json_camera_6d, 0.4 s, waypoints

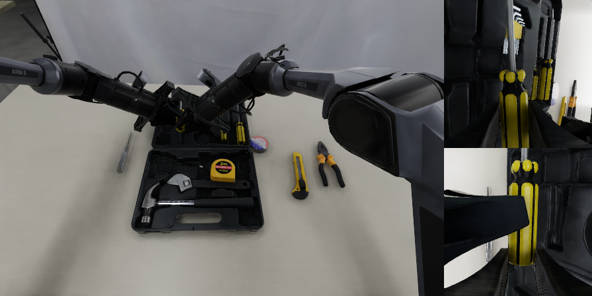R -95 -57 558, -73 39 57, 69 45 57, 21. L -120 -82 587, 71 23 66, 66 -55 -51, 22. Camera 472, 4 -66 -75
{"right": {"position": [-0.095, -0.057, 0.558], "rotation": [0.037, -0.803, 0.594, 0.686, 0.453, 0.569], "gripper": 0.021}, "left": {"position": [-0.120, -0.082, 0.587], "rotation": [-0.249, -0.800, 0.546, 0.658, -0.553, -0.511], "gripper": 0.022}}

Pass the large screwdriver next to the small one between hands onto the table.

{"right": {"position": [-0.096, -0.059, 0.556], "rotation": [0.037, -0.810, 0.586, 0.685, 0.448, 0.575], "gripper": 0.042}, "left": {"position": [-0.118, -0.081, 0.585], "rotation": [-0.249, -0.800, 0.546, 0.658, -0.553, -0.511], "gripper": 0.000}}
